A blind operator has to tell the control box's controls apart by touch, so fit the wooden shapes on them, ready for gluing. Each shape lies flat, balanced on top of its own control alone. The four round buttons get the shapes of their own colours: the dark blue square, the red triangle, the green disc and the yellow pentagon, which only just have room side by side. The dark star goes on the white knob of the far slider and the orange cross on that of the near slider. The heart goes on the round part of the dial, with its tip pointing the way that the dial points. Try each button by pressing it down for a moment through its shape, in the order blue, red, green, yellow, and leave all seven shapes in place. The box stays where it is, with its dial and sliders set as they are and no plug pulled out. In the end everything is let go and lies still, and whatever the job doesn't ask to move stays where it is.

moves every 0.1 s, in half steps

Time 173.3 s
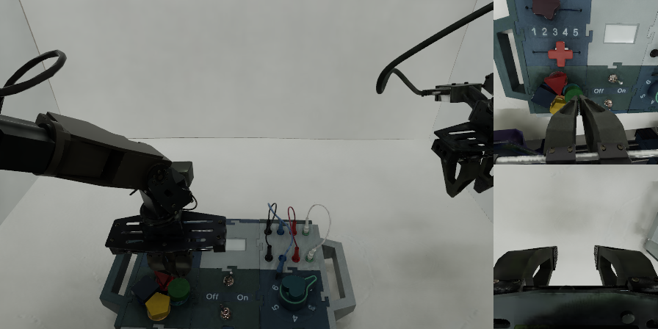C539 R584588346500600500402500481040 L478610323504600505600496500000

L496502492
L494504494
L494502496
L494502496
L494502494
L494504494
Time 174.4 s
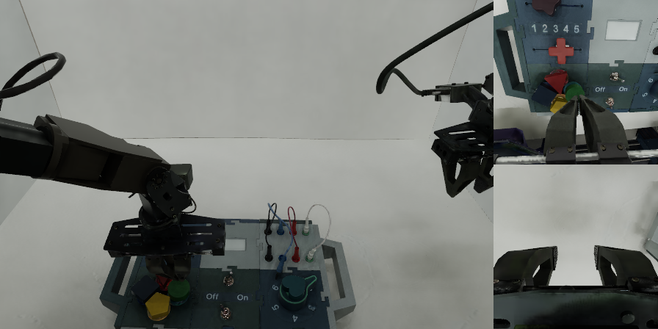C539 R584588346500600500402500481040 L477610322504600505600496500000

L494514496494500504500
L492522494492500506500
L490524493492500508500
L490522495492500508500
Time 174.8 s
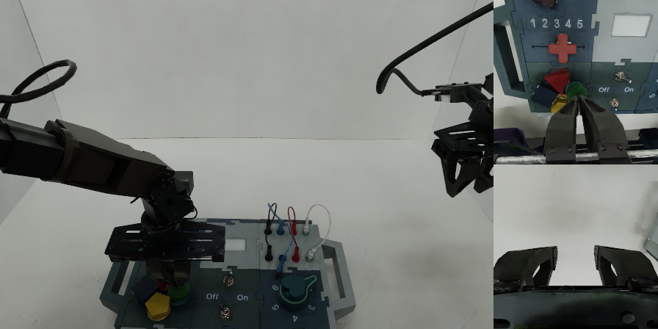C539 R584588346500600500402500481040 L476613320501600501600499500000

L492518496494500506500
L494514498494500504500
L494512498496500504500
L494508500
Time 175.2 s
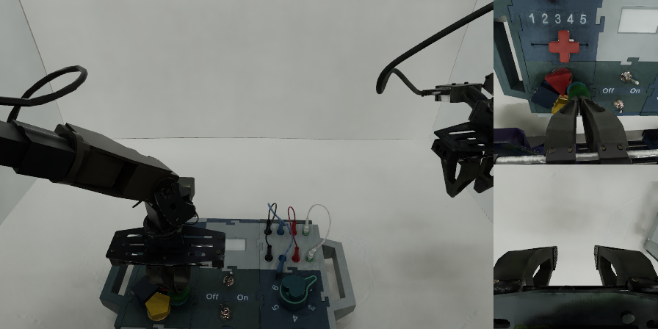C539 R584588346500600500402500481040 L476615320499600499600501500000

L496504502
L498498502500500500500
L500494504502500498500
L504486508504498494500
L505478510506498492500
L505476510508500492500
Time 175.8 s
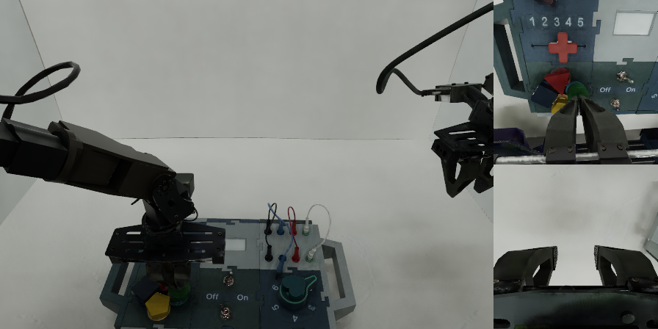C539 R584588346500600500402500481040 L476613320501600501600499500000

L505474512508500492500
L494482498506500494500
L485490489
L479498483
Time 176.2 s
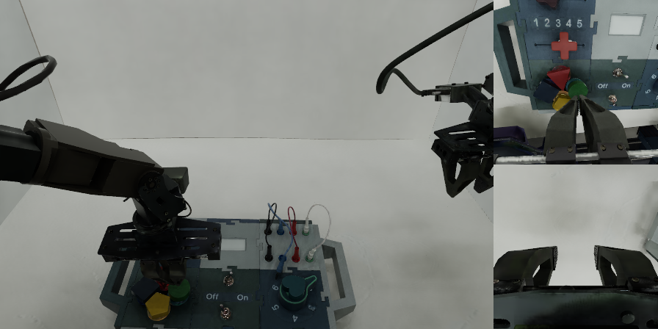C539 R584588346500600500402500481040 L476610320504600504600496500000

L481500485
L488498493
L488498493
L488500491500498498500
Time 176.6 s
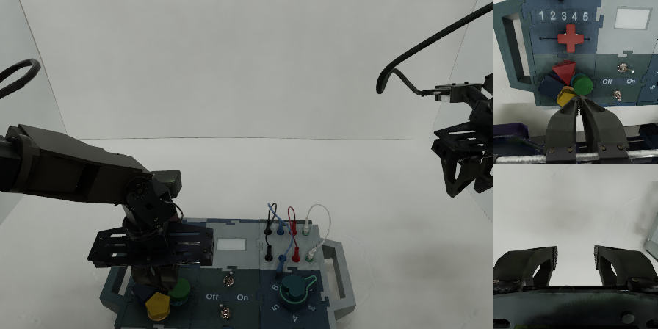C539 R584588346500600500402500481040 L474610318504600505600496500000

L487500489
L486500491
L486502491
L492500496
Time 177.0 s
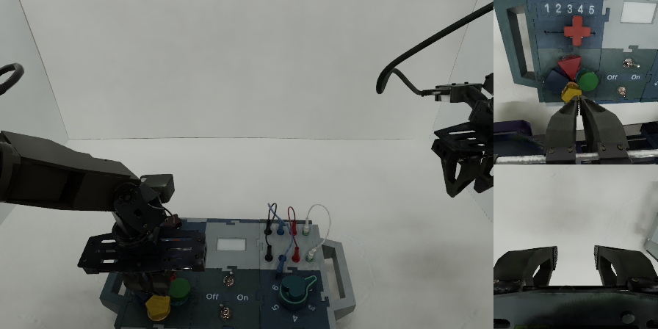C539 R584588346500600500402500481040 L472610316505600505600495500000

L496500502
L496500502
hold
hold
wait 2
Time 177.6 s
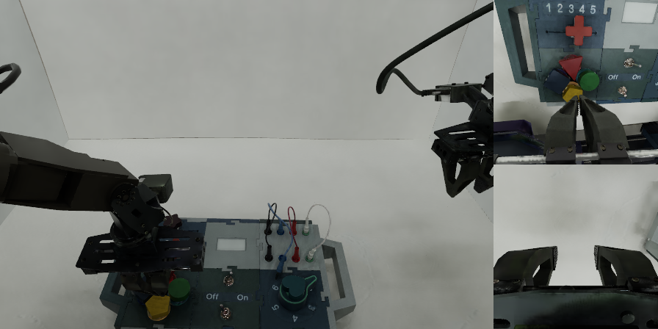C539 R584588346500600500402500481040 L471610316505600505600495500000

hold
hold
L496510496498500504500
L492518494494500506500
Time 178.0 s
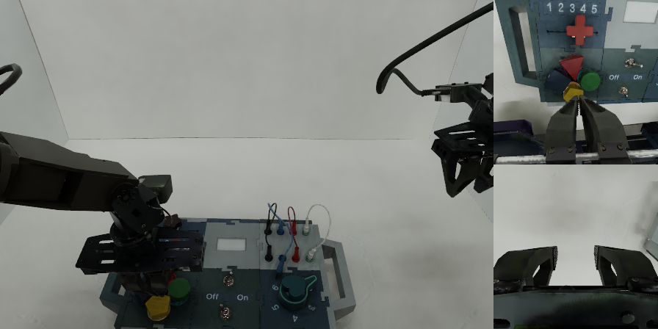C539 R584588346500600500402500481040 L471611315504600504600496500000

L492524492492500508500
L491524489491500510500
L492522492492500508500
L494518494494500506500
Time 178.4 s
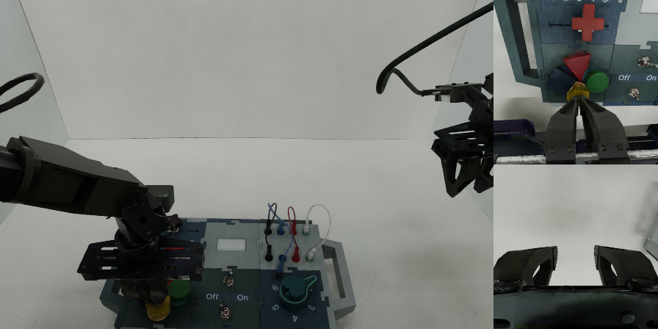C539 R584588346500600500402500481040 L470614314500600500600500500000

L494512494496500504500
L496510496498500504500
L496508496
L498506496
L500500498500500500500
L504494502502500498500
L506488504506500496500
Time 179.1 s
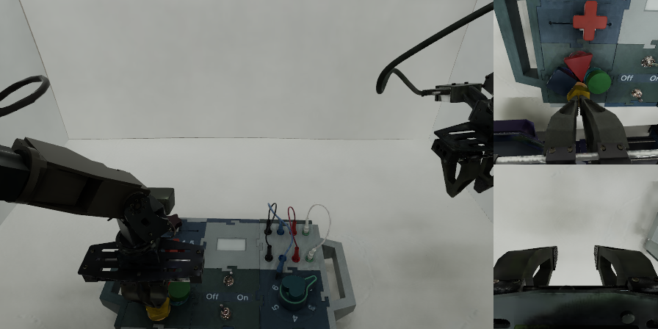C539 R584588346500600500402500481040 L469615314499600498600501500000

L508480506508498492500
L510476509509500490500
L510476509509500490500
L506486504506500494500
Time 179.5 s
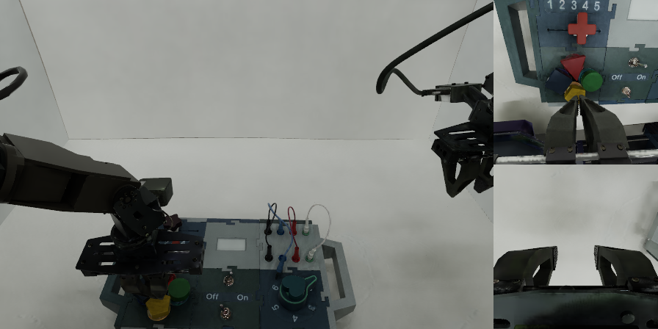C539 R584588346500600500402500481040 L471611315504600504600496500000

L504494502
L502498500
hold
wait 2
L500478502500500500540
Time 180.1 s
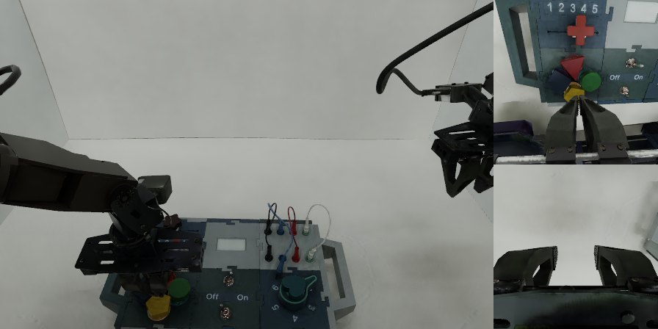C539 R584588346500600500402500481040 L471611316505600505600495500000

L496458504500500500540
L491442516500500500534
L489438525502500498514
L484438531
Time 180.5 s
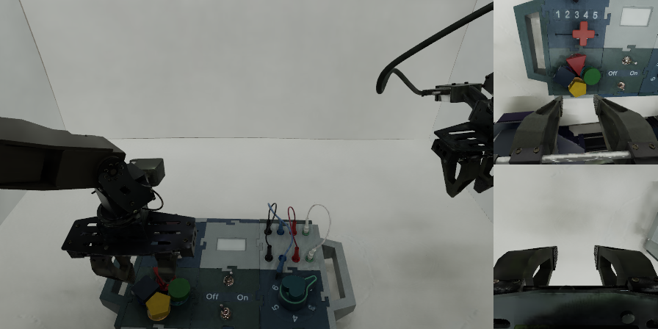C539 R584588346500600500402500481040 L468602317504600504600496500044

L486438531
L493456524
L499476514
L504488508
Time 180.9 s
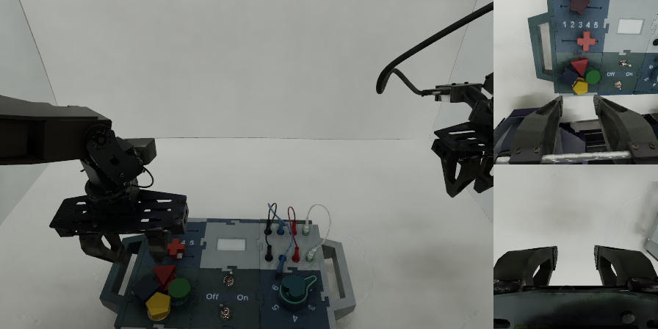C539 R584588346500600500402500481040 L467597319504600504600496500044

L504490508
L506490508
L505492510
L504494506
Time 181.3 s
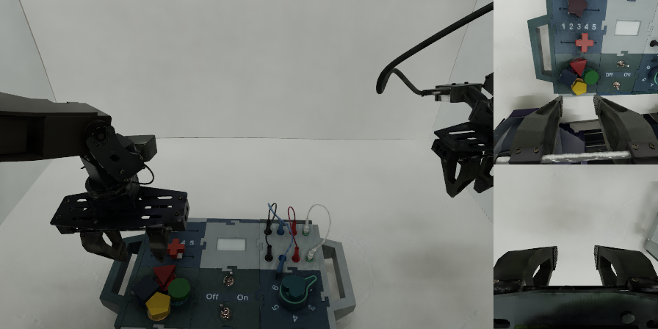C539 R584588346500600500402500481040 L467596320505600505600495500044

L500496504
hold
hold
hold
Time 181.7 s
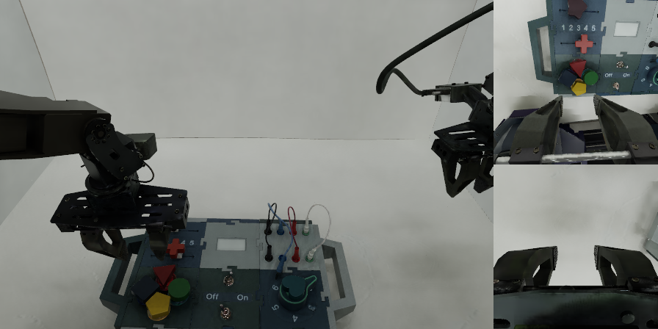C539 R584588346500600500402500481040 L467596320505600505600495500044

hold
hold
hold
hold
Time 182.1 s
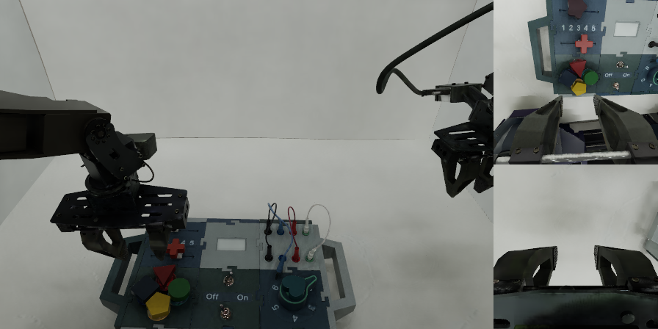C539 R584588346500600500402500481040 L467596320505600505600495500044

hold
hold
hold
hold
